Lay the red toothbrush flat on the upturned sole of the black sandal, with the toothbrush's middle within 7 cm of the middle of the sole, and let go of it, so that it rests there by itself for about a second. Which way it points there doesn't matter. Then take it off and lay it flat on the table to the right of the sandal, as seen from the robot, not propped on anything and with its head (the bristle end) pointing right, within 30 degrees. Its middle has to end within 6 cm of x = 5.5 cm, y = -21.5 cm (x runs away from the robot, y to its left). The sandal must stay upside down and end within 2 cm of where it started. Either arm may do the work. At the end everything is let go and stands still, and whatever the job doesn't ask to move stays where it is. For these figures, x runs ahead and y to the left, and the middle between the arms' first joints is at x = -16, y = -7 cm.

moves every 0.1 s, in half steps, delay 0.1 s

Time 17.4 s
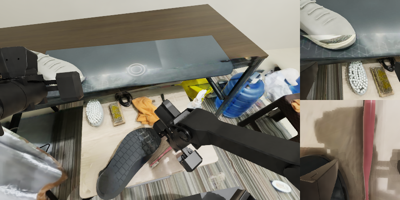C555 R523640295491599512561515422067 L439575317490563577599499514086

hold
hold
hold
R500514500500498498460
R498528502500498498460
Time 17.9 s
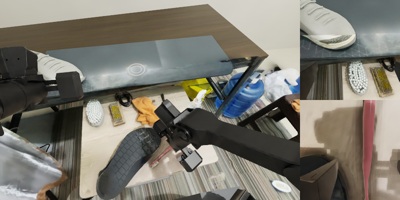C555 R523640295491599512561515422060 L439575317490563577599499514086

R498524500500498500460
R500508500500500500468
R502500500500500500489
R500500500500500500492
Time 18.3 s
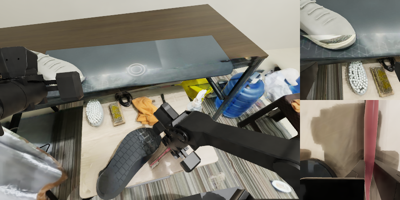C555 R523643296492599512561515422008 L439575317490563577599499514086

R499474490500498500493
R499450478498496500493
R476420469500486500493
R453404462500478500493
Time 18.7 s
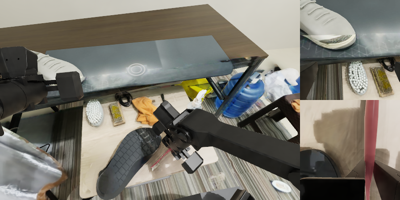C555 R522637293492599511564514424008 L439575317490563577599499514086

R421406468502466502493
R404420476502458504493
R384458493502454504493
R374488506502454504493
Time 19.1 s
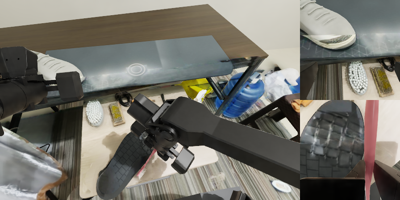C555 R508621288488599510577516439008 L439575317490563577599499514086

R398516507502468504493
R430526505502480504493
R464530501500492500493
R480524499
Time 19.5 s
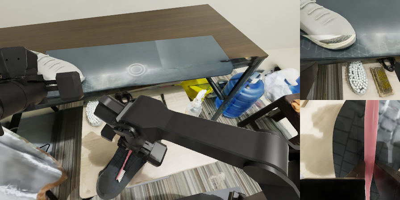C555 R488623289484598508589518459008 L439575317490563577599499514086

R492512499
R498506498
hold
hold
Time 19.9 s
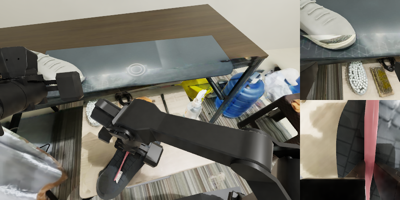C555 R485626289484598508590518460008 L439575317490563577599499514086

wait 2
R500494502498500496540
R502486502497500492540
R502484504497500492540
R505488507497500494533
R506492515499500496515
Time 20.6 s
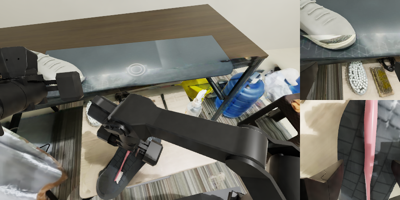C555 R486623289488599505590513459056 L439575317490563577599499514086

R509494523499500496509
R509496525
R511498525
R508500519
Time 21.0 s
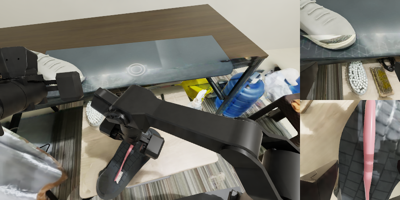C555 R488623293490599505591511459067 L439575317490563577599499514086

R506500513
R499498506
hold
hold
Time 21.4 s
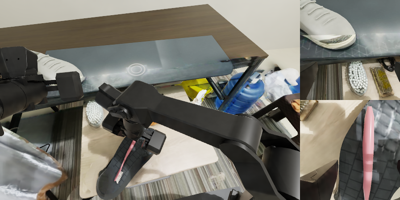C555 R489622296490599505591511459067 L439575317490563577599499514086

hold
R500514500500496500460
R502528500500492500460
R500524500498492500460
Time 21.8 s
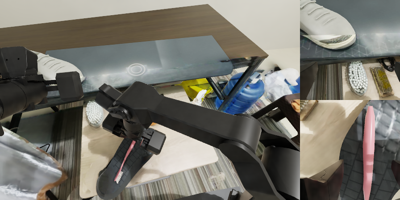C555 R489624295490599505591511461043 L439575317490563577599499514086

R500508500498496500468
R498500500500500500489
R500500500500500500492
R510484499500482500492
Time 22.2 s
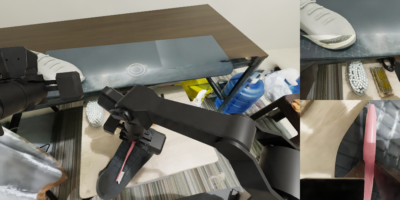C555 R489626295490599503592511463008 L439575317490563577599499514086

R520466497500464498492
R528468496502438498492
R533480494501422496492
R535492493501414494492
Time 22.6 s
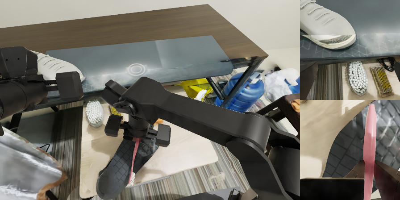C555 R492621295490600501598510484008 L439575317490563577599499514086

R535496493501414494492
R536496495501412496492
R536494495501412496492
R538492495503414496492
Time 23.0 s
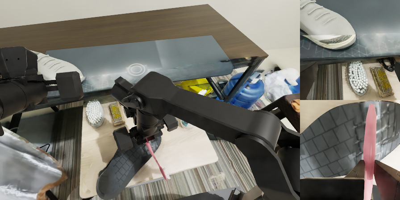C555 R499620294495600495590507544008 L439575317490563577599499514086

R538492495506414497492
R538492495506414497492
R538490495506412497492
R548492494506412497492
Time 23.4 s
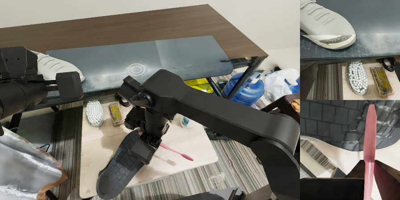C555 R507618293500600494542506590008 L439575317490563577599499514086

R556494495506412497492
R588512491506428499492
R613526486504440499492
R579572490502466500492
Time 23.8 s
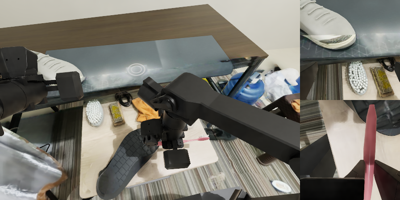C555 R519617291502600496493504600008 L439575317490563577599499514086

R534608496502486500492
R506608499
R502584500
R500554500
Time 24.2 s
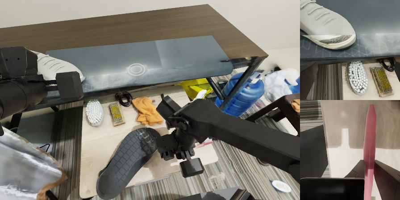C555 R530636289502600498478503597008 L439575317490563577599499514086

R500536500
R500516502
R500504500
hold
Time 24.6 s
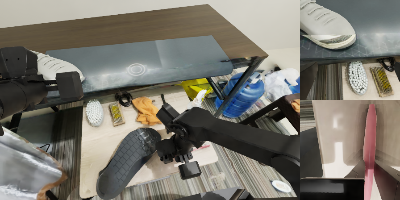C555 R530643289502600498478503597008 L439575317490563577599499514086

hold
hold
R500498502500500500529
R502498500500500500529
R500496500500500500526
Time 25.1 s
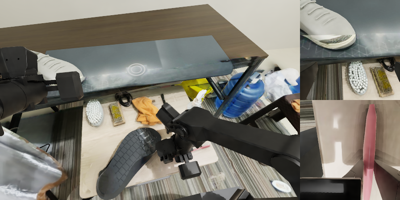C555 R530643289502600498478503597022 L439575317490563577599499514086

R500494500500500500505
R500464500
R500436500
R500406500
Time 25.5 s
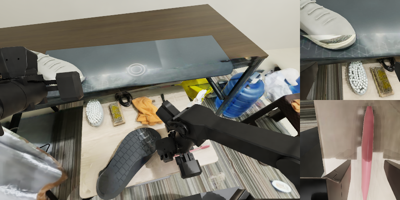C555 R530638290502600498478503597037 L439575317490563577599499514086

R502394500
R500400500
R500414500
R500452500
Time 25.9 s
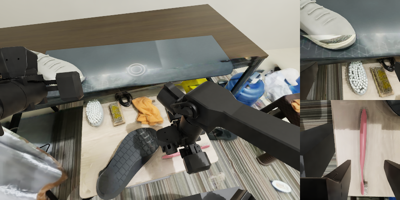C555 R530621290502600498478503597037 L439575317490563577599499514086

R500484500
hold
hold
hold
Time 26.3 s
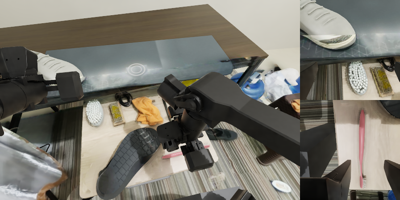C555 R529615290502600498478503597037 L439575317490563577599499514086

hold
hold
hold
hold
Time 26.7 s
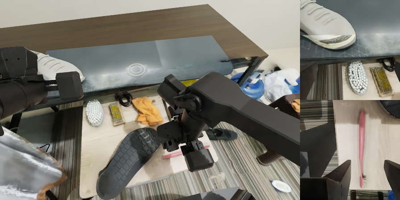C555 R529615290502600498478503597037 L439575317490563577599499514086

hold
hold
hold
hold
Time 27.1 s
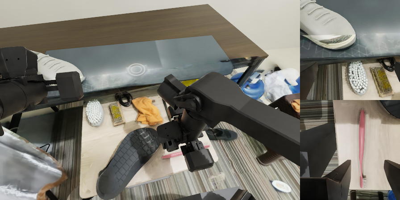C555 R529615290502600498478503597037 L439575317490563577599499514086

hold
hold
hold
hold
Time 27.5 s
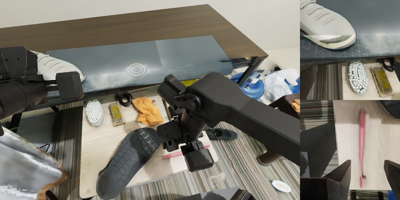C555 R529615290502600498478503597037 L439575317490563577599499514086

done
